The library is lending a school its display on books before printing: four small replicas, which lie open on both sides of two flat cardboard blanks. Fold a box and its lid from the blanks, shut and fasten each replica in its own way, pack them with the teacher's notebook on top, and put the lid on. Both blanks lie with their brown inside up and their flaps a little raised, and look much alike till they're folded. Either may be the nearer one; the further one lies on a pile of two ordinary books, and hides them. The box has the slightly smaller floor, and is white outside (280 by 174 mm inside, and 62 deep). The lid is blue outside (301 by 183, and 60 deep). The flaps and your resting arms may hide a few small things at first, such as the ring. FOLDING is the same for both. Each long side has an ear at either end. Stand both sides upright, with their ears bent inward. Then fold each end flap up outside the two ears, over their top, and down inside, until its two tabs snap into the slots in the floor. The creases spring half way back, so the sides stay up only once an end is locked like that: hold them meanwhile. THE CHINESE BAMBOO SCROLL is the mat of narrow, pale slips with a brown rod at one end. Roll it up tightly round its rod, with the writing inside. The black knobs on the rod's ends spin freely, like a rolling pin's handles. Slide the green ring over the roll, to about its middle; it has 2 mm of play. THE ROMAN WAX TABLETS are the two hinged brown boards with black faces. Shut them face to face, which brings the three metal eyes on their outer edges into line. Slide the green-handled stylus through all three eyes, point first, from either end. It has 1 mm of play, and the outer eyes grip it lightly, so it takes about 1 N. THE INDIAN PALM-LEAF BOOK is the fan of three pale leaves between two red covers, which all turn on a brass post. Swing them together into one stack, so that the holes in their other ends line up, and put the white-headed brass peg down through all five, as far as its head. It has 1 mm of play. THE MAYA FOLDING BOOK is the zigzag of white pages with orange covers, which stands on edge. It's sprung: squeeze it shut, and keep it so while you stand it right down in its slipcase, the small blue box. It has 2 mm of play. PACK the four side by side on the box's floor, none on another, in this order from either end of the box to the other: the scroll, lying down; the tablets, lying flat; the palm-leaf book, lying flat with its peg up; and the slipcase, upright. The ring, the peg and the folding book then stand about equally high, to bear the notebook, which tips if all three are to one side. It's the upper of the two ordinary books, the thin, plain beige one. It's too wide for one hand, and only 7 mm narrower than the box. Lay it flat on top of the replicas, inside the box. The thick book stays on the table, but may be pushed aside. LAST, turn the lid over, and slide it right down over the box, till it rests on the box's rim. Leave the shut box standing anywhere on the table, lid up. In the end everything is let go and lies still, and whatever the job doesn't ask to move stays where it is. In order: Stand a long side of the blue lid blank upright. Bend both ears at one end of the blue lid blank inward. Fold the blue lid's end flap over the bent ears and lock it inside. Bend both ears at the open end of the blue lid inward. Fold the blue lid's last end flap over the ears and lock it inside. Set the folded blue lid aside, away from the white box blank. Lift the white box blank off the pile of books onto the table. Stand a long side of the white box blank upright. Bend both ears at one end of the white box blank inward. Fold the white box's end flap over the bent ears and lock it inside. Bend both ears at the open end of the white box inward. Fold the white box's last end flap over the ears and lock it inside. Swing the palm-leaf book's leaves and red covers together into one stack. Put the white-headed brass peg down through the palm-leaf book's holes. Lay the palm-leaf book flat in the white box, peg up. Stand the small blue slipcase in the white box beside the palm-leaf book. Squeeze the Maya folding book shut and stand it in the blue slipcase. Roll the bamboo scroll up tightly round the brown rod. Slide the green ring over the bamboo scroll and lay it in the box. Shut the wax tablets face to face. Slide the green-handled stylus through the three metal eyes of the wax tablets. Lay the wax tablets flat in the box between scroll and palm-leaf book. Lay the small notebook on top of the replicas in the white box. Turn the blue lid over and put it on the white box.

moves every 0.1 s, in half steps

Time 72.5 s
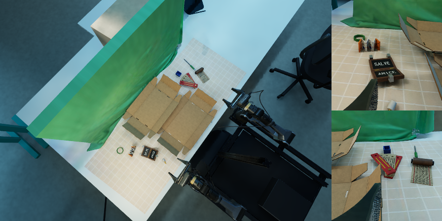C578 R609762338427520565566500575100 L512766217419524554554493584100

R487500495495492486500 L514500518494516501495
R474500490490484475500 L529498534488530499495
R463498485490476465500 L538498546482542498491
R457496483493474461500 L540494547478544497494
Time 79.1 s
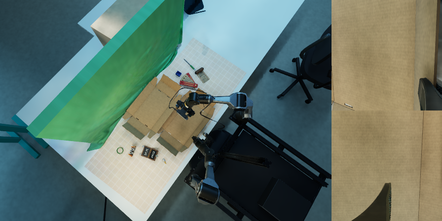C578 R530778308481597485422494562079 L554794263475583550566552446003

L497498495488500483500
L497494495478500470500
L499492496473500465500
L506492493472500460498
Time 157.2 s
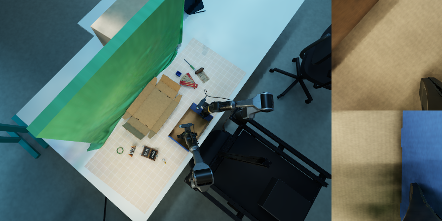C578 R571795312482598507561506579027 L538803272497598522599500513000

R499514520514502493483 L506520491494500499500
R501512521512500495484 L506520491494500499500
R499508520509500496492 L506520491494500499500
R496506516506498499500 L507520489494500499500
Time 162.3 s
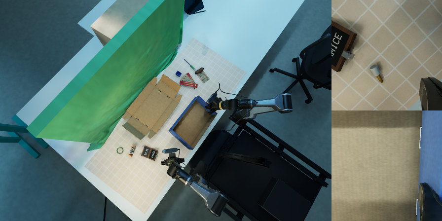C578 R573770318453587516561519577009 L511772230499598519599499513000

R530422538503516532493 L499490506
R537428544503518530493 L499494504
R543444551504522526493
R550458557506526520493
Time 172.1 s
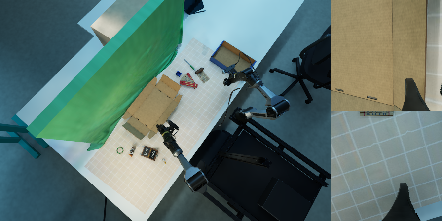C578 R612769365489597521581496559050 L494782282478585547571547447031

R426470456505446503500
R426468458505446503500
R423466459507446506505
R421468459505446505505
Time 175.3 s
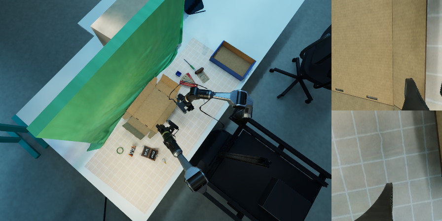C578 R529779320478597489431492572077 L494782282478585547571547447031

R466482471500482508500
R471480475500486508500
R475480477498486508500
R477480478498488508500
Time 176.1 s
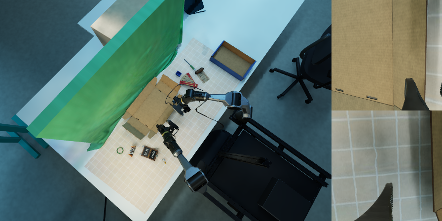C578 R523781316477596488425490565077 L494782282478585547571547447031

R494476484499494506500
R495476486499494506500
R495476486499494506500
R495476486499494506500
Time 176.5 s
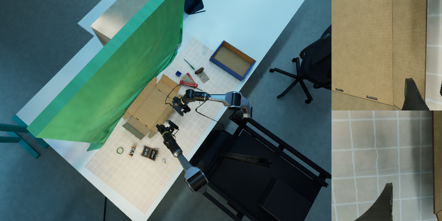C578 R523781316477596487424490564077 L494782282478585547571547447031

R495478488499496506500
R496480493
R497484497
R498490500
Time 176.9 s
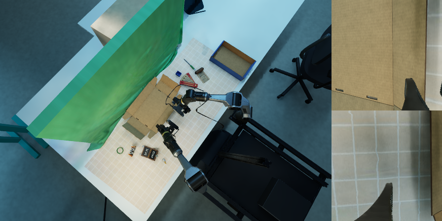C578 R522778314475596487423489563077 L494782282478585547571547447031

R500496500
hold
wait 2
L496514509
L492526517
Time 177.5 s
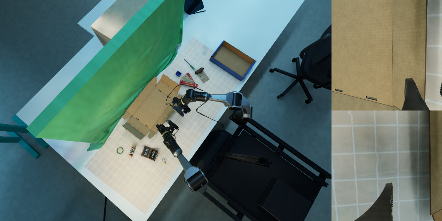C578 R522778314475596487423488563077 L494784282478586547571547447031

L488534524
L485536527
L485534529
L485534529
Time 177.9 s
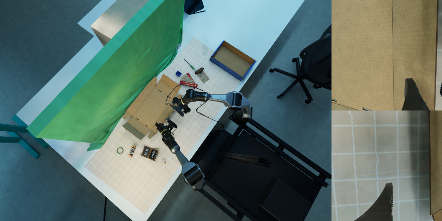C578 R522778314475596487423488563077 L492790286478586546571547447031

L491520522
L495508513
L496492509504498501487
L493484511504498501487
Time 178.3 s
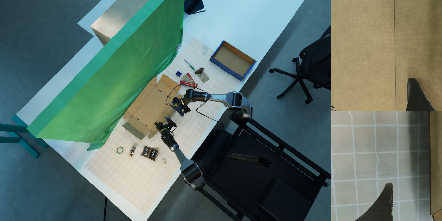C578 R522778314475596487423488563077 L491792288478586546570547447023

L491478512502498499482
L491476510502500499488
L490480508500500498487
L494488501499500498491
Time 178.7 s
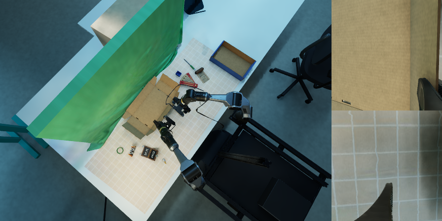C578 R522778314475596487423488563077 L489787291475583550569551449004

L497494497495500495500
L497498495493500494500
L520494486489500487500
L547496474481500477500
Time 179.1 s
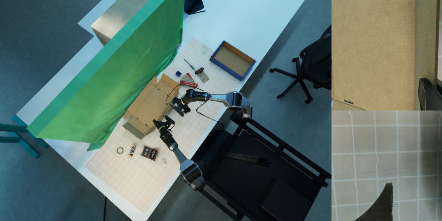C578 R522778314475596487423488563077 L489786291478585548571547448003

L572498464479500474498
L588494459481502477498
L568494467489504487498
L568500465490502489498
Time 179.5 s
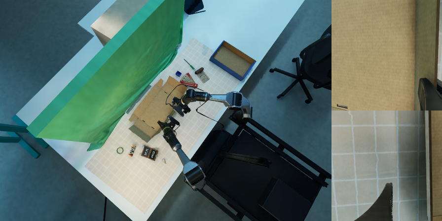C578 R522778314475596487423488563077 L500785287488590541576535445003

L575502460488502489498
L564500466490502489498
L567500462490502489498
L573500460488502489498
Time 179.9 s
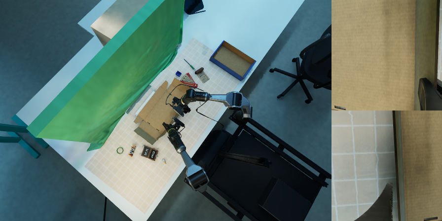C578 R522778314475596487423488563077 L510784283491592538577531444003

L562502465490502489498
L569502463490502489498
L574502458490502489498
L562502463490502489498
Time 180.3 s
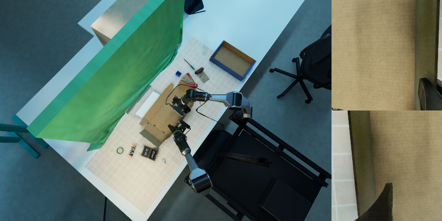C578 R522778314475596487423488563077 L520784279496593535577525442003

L565508462490502489498
L571514460488502489498
L560512465490500491498
L564516464490500489498
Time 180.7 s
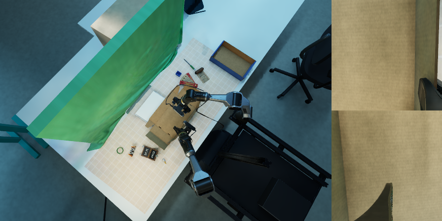C578 R522778314475596487423488563077 L530786275500595532578520440003

L569520461490500489498
L556516464490500491498
L553516467492500490498
L550514473492500490498
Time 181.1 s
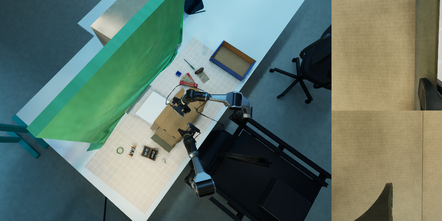C578 R522778314475596487423488563077 L538788270505596527578514439003

L550514471492500490498
L542510477494498490498
L538508480494498490498
L533510481492500490498
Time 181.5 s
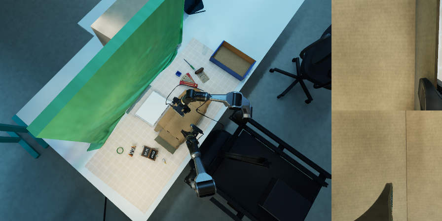C578 R522778314475596487423488563077 L544790268508596525579509439003

L531510481491500487498
L527510480490500489498
L526512479490502489498
L526514477488502489498
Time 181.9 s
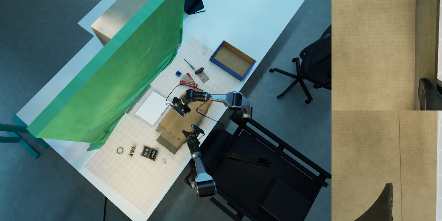C578 R522778314475596487423488563077 L547790268511596524579506439003

L528514478488502489498
L526514479488500489498
L521512482490500491498
L514510483491500494498
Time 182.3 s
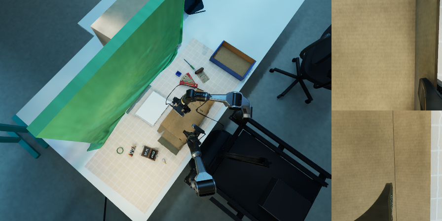C578 R522778314475596487423488563077 L549791267514597522579503439003

L512508484493500494498
L512508484493502494498
L512508484493502494498
L509508488495500497498
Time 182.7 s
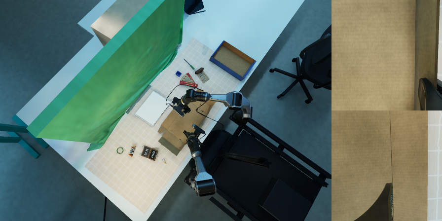C578 R522778314475596487423488563077 L550791266515597521579500439003

L504506491
L501504494
L501502496
L501502496
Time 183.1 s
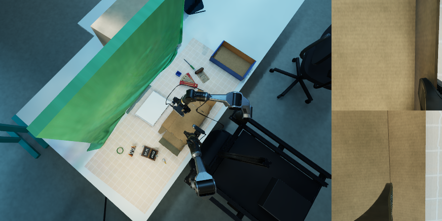C578 R522778314475596487423488563077 L550791266516597520579500439003

L501502496
hold
hold
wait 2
R497522497499500496505
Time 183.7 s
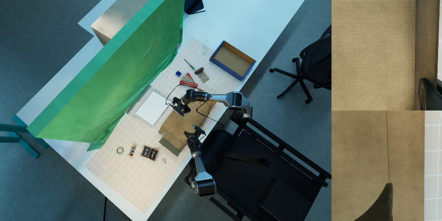C578 R522778314475596487423489563078 L551792265516597520579499439003

R493546494498498491505
R490566491499498487500
R488576489497496485500
R488574491497496487500
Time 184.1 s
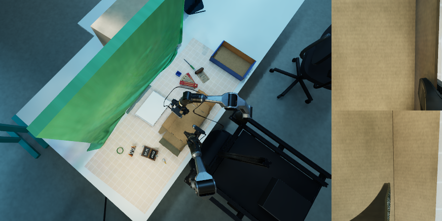C578 R522787313480597485422494562081 L551792265516597520579499439003

R491572494499496487500
R495572497499496487500
R497572497499496487500
R497550497498496491500
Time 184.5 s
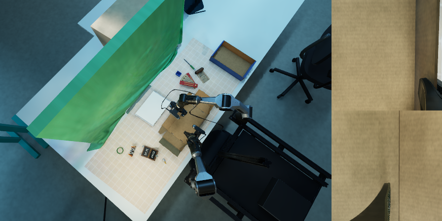C578 R521800313489598484421501561081 L551792265516597520579499439003

R496526499
R501506494500498500492
R509500490500498500492
R512490486500498500488
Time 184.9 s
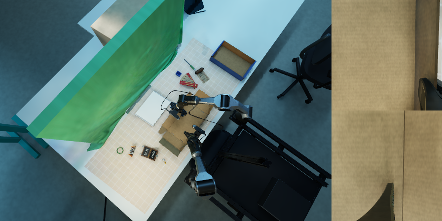C578 R522802312491598484421502561072 L551792265516597520579499439003

R511480488500498500492
R509468490500500502487
R511464490500500502491
R513466489500500500485 L497498505
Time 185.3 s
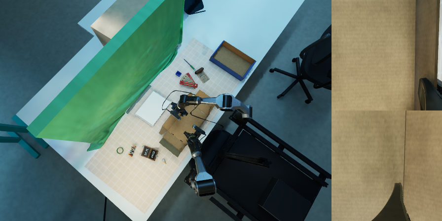C578 R523798311488598484420500560057 L551792265516597518579498439003

R516470485500500500488 L497498505
R518476484499500498483 L497498505
R521482482499498496488 L497498505
R523488481499498496484 L497498505
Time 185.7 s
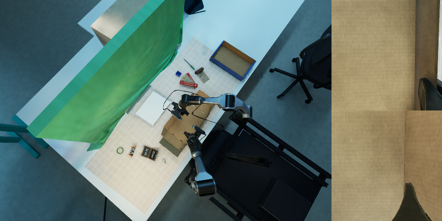C578 R523794310486598484421498561036 L551792265516597518579498439003

R526492479499498494489 L497498503
R526496477499498494483 L499498504
R526502477498498491488
R523506483500498492494
